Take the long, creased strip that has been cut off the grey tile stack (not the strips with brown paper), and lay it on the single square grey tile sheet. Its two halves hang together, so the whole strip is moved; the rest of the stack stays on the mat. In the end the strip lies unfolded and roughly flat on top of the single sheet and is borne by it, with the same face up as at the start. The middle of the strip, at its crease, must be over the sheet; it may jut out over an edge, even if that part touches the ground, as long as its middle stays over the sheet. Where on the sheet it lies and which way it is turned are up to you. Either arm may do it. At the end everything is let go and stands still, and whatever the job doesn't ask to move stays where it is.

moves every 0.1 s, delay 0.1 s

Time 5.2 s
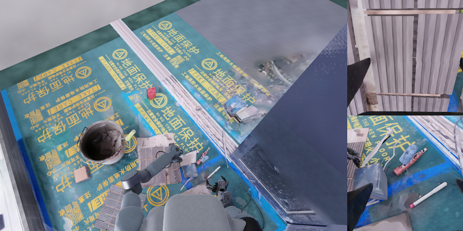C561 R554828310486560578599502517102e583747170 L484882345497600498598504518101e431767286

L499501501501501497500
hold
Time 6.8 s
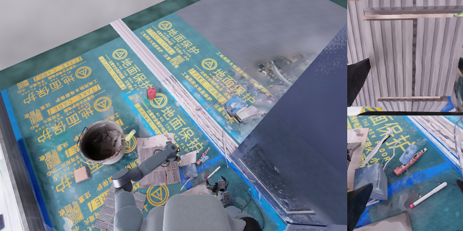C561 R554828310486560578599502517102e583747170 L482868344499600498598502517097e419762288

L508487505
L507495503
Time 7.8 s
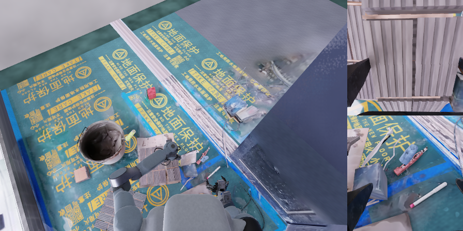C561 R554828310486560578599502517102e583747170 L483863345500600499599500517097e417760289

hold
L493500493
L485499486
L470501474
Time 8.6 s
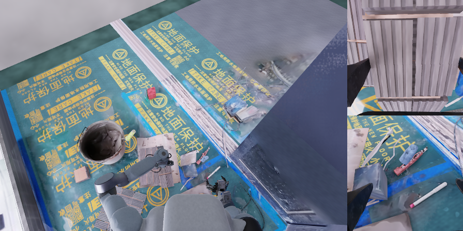C561 R554828310486560578599502517102e583747170 L467861331501600500598500518097e399755279

L454501452
L453501451
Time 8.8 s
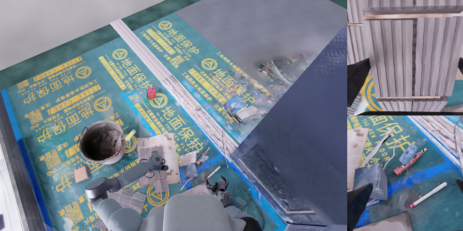C561 R554828310486560578599502517102e583747170 L457861323501600500598499518097e390751272

L453501451
L452501451
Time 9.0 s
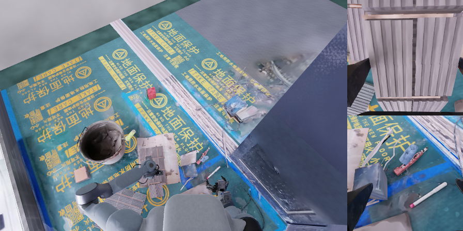C561 R554828310486560578599502517102e583747170 L448861314501600500598499518097e382745265

L452501451
L452502450
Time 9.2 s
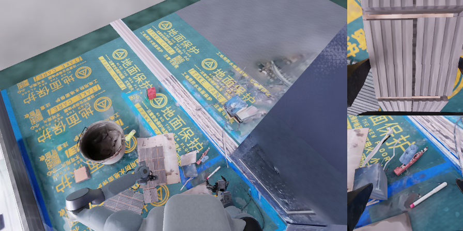C561 R554828310486560578599502517102e583747170 L439861306501600500598499517097e376739259

L451503450
L451503449
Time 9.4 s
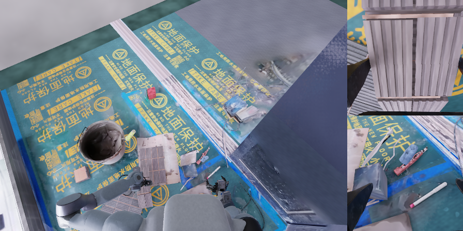C561 R554828310486560578599502517102e583747170 L429861297501600501598499517097e371731253

L449503449
L449503449
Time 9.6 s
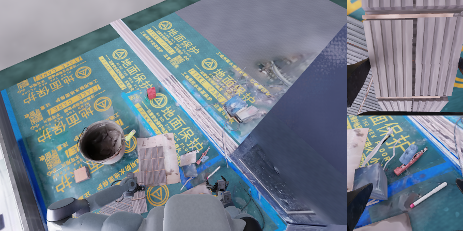C561 R554828310486560578599502517102e583747170 L420861289501600501599498517097e367723248

L449504449
L453507452
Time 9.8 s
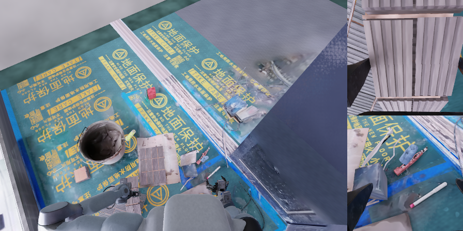C561 R554828310486560578599502517102e583747170 L411861280502600501599498517097e365716244

L454510455498500502490
L461515464498499502490
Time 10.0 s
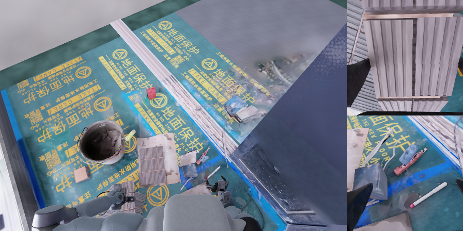C561 R554828310486560578599502517102e583747170 L404863272502600501599498517097e364711242

L468520470498499502490
L479524481
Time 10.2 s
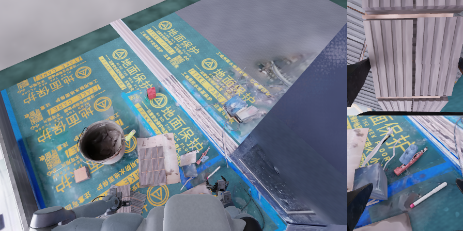C561 R554828310486560578599502517102e583747170 L397866267502600501598498518097e363710241

L488525487
L492523492
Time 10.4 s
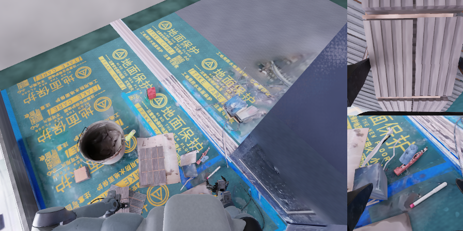C561 R554828310486560578599502517102e583747170 L395870265501600500598499518097e364713241

L492521492e504518495
L492517491e503515494
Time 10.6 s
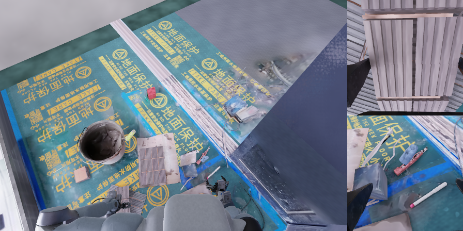C561 R554828310486560578599502517102e583747170 L395875265502600501598498518097e365717241

L492514491
L492511492
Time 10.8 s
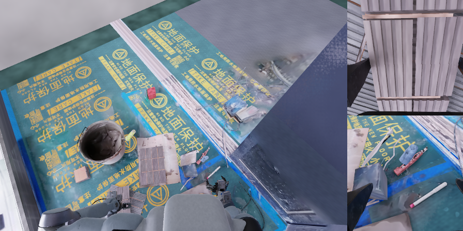C561 R554828310486560578599502517102e583747170 L395878265501600501598498518097e365720240

L492509492
L493505492
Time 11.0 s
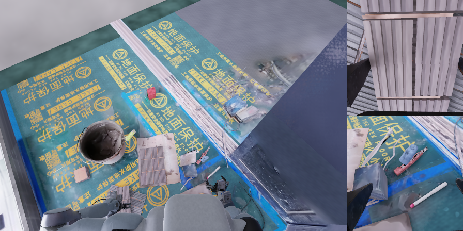C561 R554828310486560578599502517102e583747170 L395880265501600501598498518097e366721240

L493502492
L493501492
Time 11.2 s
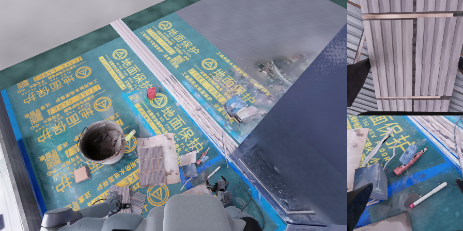C561 R554828310486560578599502517102e583747170 L395880265501600501598498518097e366722240

L493501492
L493501492
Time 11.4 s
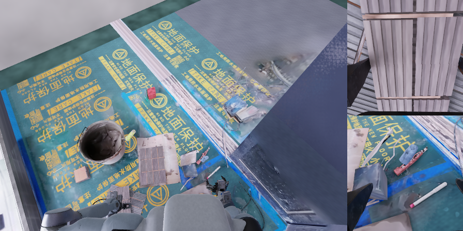C561 R554828310486560578599502517102e583747170 L395880264501600501598499518097e366722240

L494501494
L496501496
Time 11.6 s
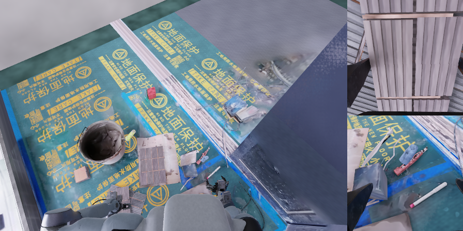C561 R554828310486560578599502517102e583747170 L394880264501600500598499518097e366722240

L497500497
L498500498
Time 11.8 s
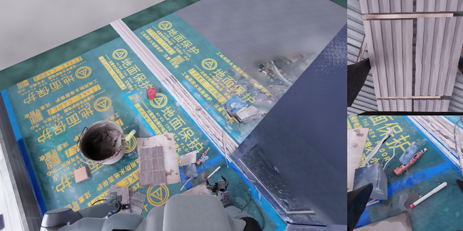C561 R554828310486560578599502517102e583747170 L394881263501600500598499518097e366722240

hold
hold
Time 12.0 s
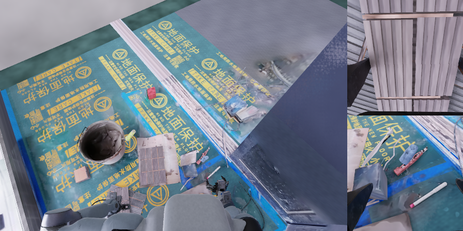C561 R554828310486560578599502517102e583747170 L394881263500600500598500518097e366722240

L500500500500501501514
L500500500500501501505
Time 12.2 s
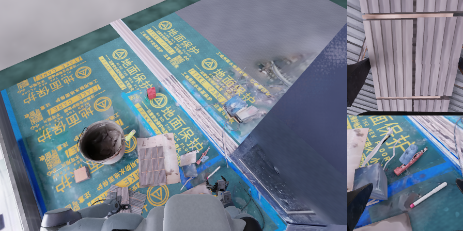C561 R554828310486560578599502517102e583747170 L393881263500600500598500517097e366722240

L501491500
L503482500
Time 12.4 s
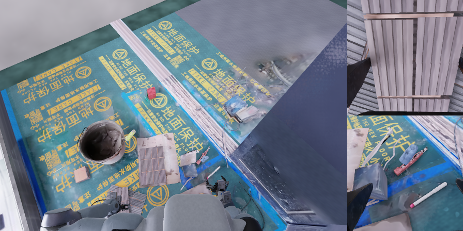C561 R554828310486560578599502517102e583747170 L393880263499600499599501517100e366721240

L502466501
L504455502
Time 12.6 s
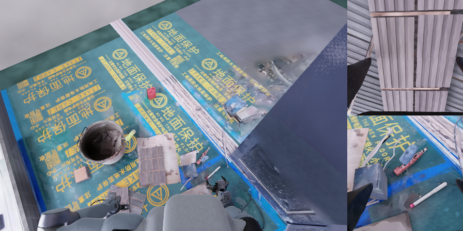C561 R554828310486560578599502517102e583747170 L392875262499600499599501517100e365717240

L505450503
L507450504
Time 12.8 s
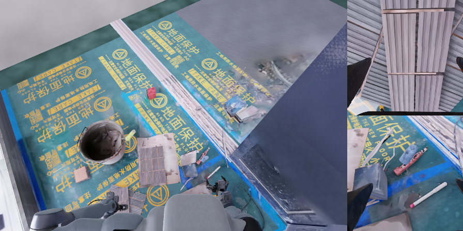C561 R554828310486560578599502517102e583747170 L392866262499600499599502517100e363708239

L507470504
L506490504
